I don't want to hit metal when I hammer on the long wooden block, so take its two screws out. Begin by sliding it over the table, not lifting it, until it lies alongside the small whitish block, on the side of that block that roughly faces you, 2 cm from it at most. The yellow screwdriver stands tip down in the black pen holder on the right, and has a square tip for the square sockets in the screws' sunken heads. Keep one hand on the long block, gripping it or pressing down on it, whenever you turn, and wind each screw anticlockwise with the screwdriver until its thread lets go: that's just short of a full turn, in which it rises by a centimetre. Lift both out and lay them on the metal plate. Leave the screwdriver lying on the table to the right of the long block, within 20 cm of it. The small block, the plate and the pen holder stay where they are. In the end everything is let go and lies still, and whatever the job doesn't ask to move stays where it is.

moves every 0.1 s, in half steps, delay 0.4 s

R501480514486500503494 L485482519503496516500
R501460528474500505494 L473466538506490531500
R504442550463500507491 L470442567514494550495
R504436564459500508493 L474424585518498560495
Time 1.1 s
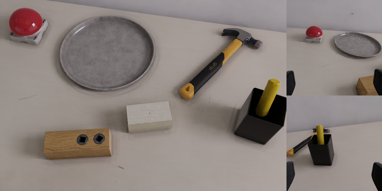C559 R568610263518522596597514478099 L419612291521526594598491481099

R505446580453500507490 L499434598518514562494
R503458589451500508492 L520450604514528560500
R503474599450500506490 L539474594510536549494
R503488569468500502493 L543494565504538530500
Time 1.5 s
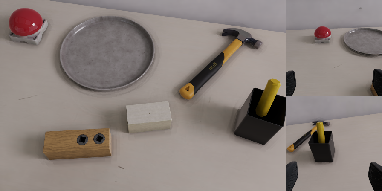C559 R568603269517541590596515476088 L415608299511530595598513485095

R502496573468500502500 L563516561496548521500
R498512586464500503494 L579546552485558515500
R498518606460500504494 L591562548480566512500
R495538609460500506491 L590576523476568501495
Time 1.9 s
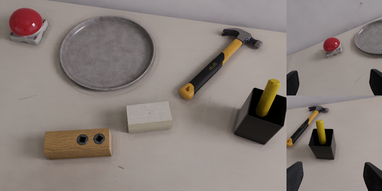C559 R569597284515563576595512472074 L418604314515530594585544472087

R492552605460500506494 L586584504470568494495
R491560598462500503493 L579584478466566484495
R490568594464498503495 L572580463463562479500
R490572583466498503493 L561570447460558473500
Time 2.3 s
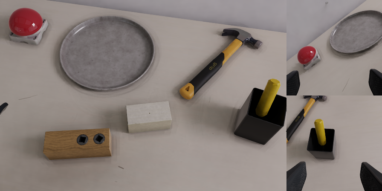C559 R569601302513580558595507469064 L432618321546546576564542436084

R488572576470500502495 L551562439460554471500
R488564562474498501495 L540548441464544472500
R490558551478498500500 L532536447469536476500
R494536530486500501500 L520516468480522483500
